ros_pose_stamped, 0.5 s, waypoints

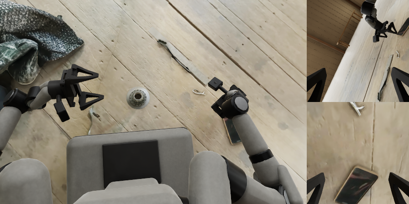R 287 -399 104, 4 -3 -100, 63 -78 5, 89. L 326 83 345, 0 -100 0, -50 -1 -86, 89. Camera 147 -33 971, 19 -8 -98, -8 -99 6
right_pose: {position: {x: 0.2873, y: -0.3993, z: 0.1036}, orientation: {x: 0.943, y: 0.333, z: 0.013, w: 0.019}}
right_gripper: {position: 0.0895}
left_pose: {position: {x: 0.3256, y: 0.0832, z: 0.3447}, orientation: {x: 0.185, y: -0.681, z: 0.685, w: 0.183}}
left_gripper: {position: 0.0891}

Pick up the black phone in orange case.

right_pose: {position: {x: 0.1957, y: -0.4780, z: 0.0768}, orientation: {x: 0.994, y: 0.106, z: 0.000, w: 0.004}}
right_gripper: {position: 0.0900}
left_pose: {position: {x: 0.3255, y: 0.0831, z: 0.3448}, orientation: {x: 0.184, y: -0.681, z: 0.685, w: 0.183}}
left_gripper: {position: 0.0900}
